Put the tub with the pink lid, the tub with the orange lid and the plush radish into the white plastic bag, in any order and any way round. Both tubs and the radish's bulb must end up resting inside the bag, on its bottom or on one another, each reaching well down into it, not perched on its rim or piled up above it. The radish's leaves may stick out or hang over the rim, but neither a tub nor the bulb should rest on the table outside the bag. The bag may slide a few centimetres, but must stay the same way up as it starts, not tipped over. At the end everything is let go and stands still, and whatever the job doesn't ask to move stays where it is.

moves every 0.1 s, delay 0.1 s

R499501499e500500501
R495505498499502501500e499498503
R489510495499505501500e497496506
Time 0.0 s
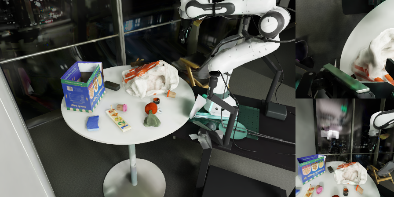C535 R563634614506597522451521416087e651575523

R482517491498508503500e495493510
R474524487497512504500e493490514
R469531483496515504500e490488517
R466536479496518504500e487486519
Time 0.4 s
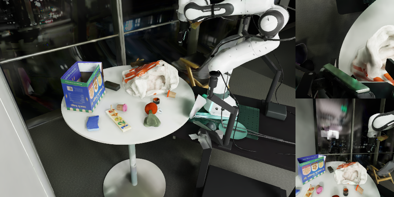C535 R559638612505598520444519419087e650573525

R464540475495520504500e484484521
R463544471495523504500e481484522
R464547467494525504500e479484522
R466549464494527503500e478484523
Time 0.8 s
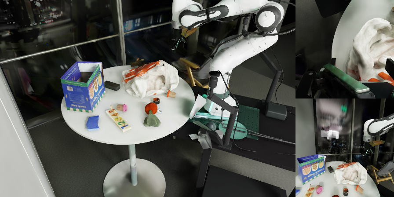C535 R548652604505599514427513433087e646569532

R469551461494528503500e476484523
R473552459494529502500e474485522
R477552457495530501500e473486521
R482550457495530499500e472487520
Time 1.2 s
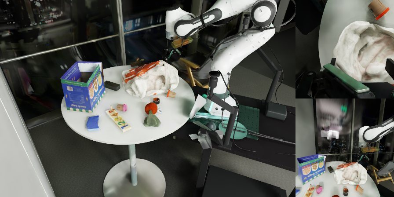C535 R541665593505600507413508452087e641565538

R486548457496530499500e471488518
R490546459496529498500e471489517
R493543461497528498500e472491515
R497540464498527497500e473492513
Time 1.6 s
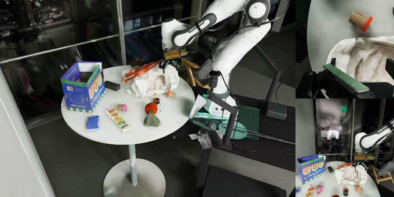C535 R537681580509600501402509482087e633562544

R499536467498525497500e475493511
R500531471499522497500e478494509
R501525476499519498500e481496507
R501519481499515498500e485497505
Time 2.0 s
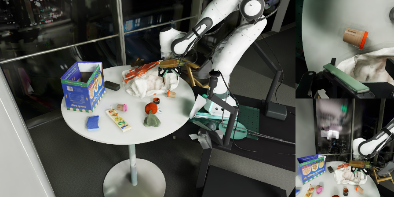C535 R537689572512599498401512501087e627560547

R500513487499511499500e490498502
R499508492499507500500e494499501
R498504495499504501500
R498502496499503501500
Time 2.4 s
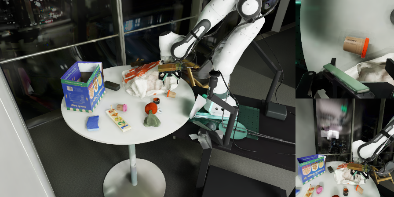C535 R538693569513599497401514510087e624559548

R498501496
R498501496
R498501496
R499501497
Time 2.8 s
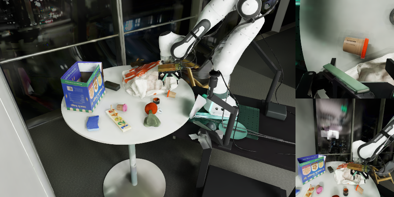C535 R537693568513599496402513512087e624559548

R499501498
hold
hold
hold
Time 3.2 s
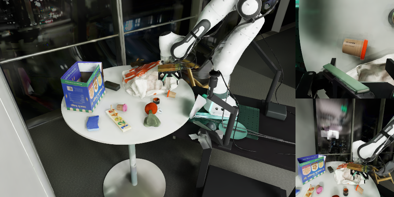C535 R537694568512599496402513513087e623559548

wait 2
R503514498502506499490
R505525497503510498490
R506527497503510498492
R506529499502507498500
R504526501501505499500
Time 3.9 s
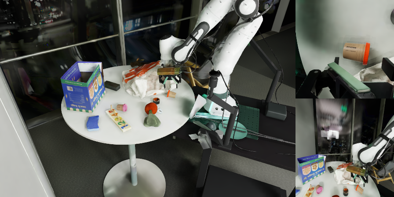C535 R538700566513599497403513521077e619559549

R503523502501504499500
R503520503501503499500
R503515503
R502512504
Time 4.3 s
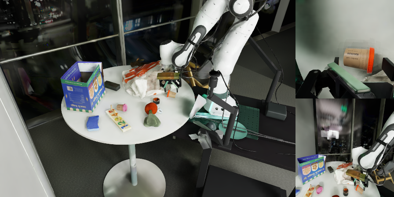C535 R539707565513599497404514525078e613558550

R502510505
R502510505
R502510505
R503510505
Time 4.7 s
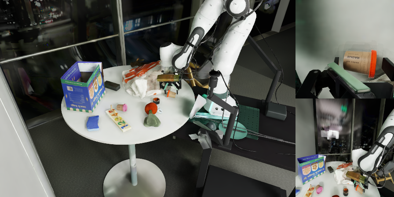C535 R539709565513599497404514525078e609558551

R502508505
R502505505
R501502505
R501501505
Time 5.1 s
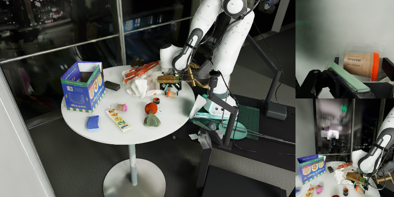C535 R540712565514599497404514525078e607558551

R501500505
R501500505
R501500505
R501500504
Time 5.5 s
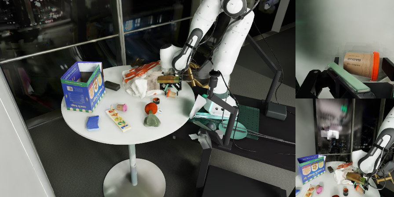C535 R540712565514599497404514526078e606558551

R501500503
R500500502
hold
hold
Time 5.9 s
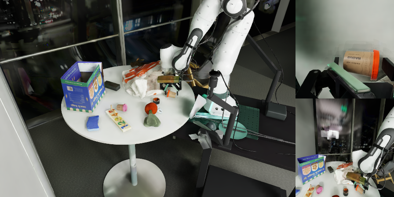C535 R540712566514599498404514526078e606558551

hold
hold
R500500500500500500460
R500500500500500500460
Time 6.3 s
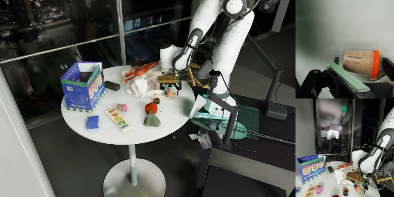C535 R540712566514599498404514525076e606558551

R500500500500500500460
R500500500500500500460
R500500500500500500460
R500500500500500500460
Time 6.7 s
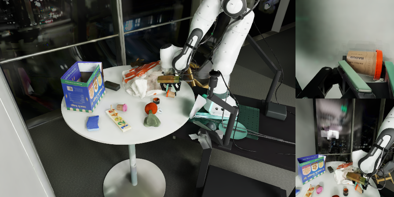C535 R540712566514599498404514525052e607558551

R501500500500500500460
R501500500500500500460
R500484500501501501490
R499468501
R496457503503503503490
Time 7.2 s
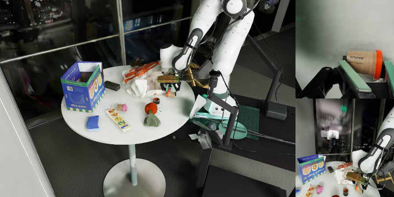C535 R540711566513599498404513525052e609558550

R493449504504504505490
R489451506505505506490
R487456508505505506490
R481464511505506506490
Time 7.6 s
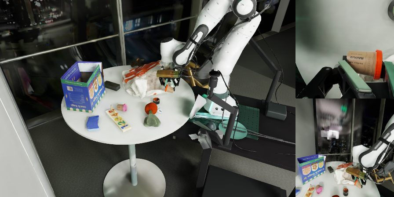C535 R536699568508600502404507528052e619559547

R476471514506507506490
R469478517506508506490
R462484520506508507490
R467490515505507506490
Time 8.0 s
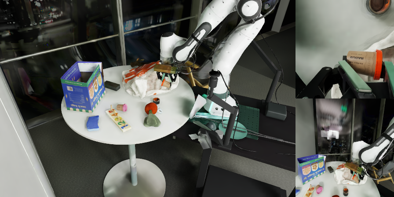C535 R530693572501600507406499533052e622559545

R464498516505507506490
R460503518505507506490
R464504515503506505490
R462509518503506505490
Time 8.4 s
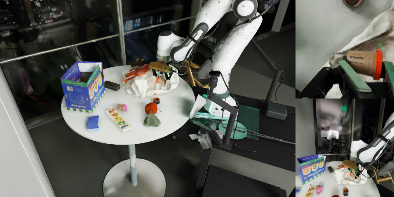C535 R521692578495599513408490538052e617559546

R460513519503506506490
R465512517503505505490
R469516515501504503490
R472517513500503502490
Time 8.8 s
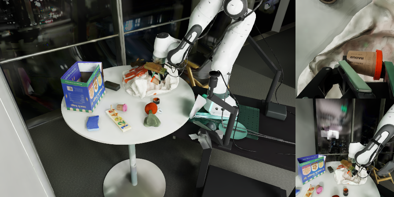C535 R513695583490598517411484542052e607558549

R474516512500503502490
R476514511500503502490
R481510508
R483508506
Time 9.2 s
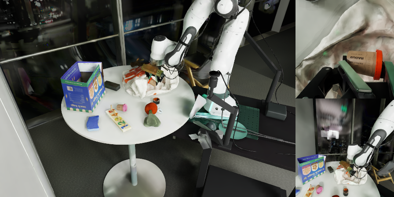C535 R508701587489598517412482543052e598559554

R485506505
R486505505
R487505505
R487505505
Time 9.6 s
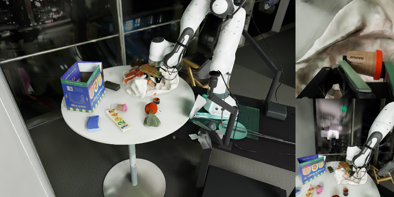C535 R506703589489598517412482543052e593560556

R487505505
R488504504
R490502503
R491500503
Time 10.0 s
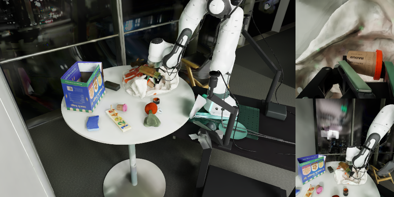C535 R505705589489598517412483543052e591561558

R492498502
R492497502
R493497502
R494498501
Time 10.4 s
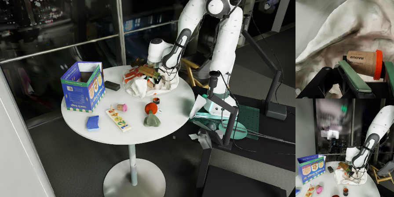C535 R503705590489598517412482544052e590561558

R496499501
hold
hold
hold
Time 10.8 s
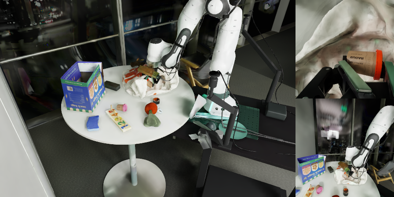C535 R502705590488598517412481545052e590561559

hold
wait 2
R501500499500500500514
R501500499500500500511
R501500499500500500511
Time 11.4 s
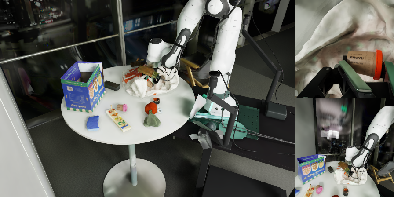C535 R502705590488598517412482545054e590561559

R501499499500500500505
hold
hold
hold
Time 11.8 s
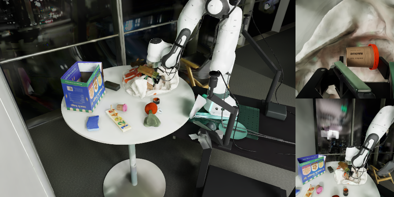C535 R502705590488598517412482544063e590561558

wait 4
R503483498
R505467495
R508452492
R511442489
R512439486
